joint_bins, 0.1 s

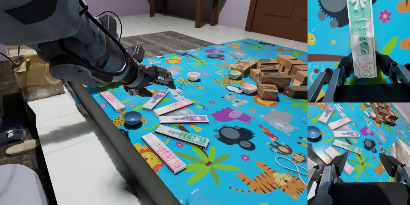R joints -7 6 -71 122 46 -12 24, 448 -257 268, 76 21 -61, 56 -70 45, 72. L joints -4 -51 85 -45 -105 31 1, 591 407 36, 25 -1 -97, -8 -100 -1, 49. Camera 149 -686 530, 47 73 -49, 84 -54 0

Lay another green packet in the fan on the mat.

128 128 128 128 128 128 128 185 126 126 123 114 97 125 93 12
